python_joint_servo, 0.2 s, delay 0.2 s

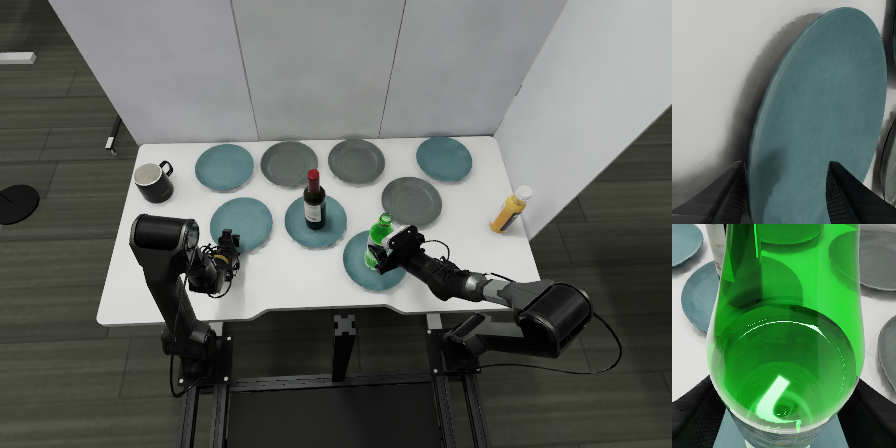R joints 36 74 -12 0 -24 -2, 245 -131 139, 69 51 -51, 60 -80 0, 60. L joints -8 106 -11 0 -51 -90, 295 267 28, 74 -9 -67, 66 -9 74, 43. Camera -197 16 1032, 49 -3 -87, -3 -100 2
right.servo_j([0.633, 1.292, -0.216, -0.006, -0.415, -0.036])
right.gripper.move(0.060)
left.servo_j([-0.147, 1.849, -0.188, -0.006, -0.883, -1.576])
left.gripper.move(0.043)

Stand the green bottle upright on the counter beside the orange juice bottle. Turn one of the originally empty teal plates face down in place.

right.servo_j([0.630, 1.150, -0.309, 0.017, -0.198, -0.054])
right.gripper.move(0.044)
left.servo_j([-0.147, 1.839, -0.215, -0.006, -0.846, -1.576])
left.gripper.move(0.016)
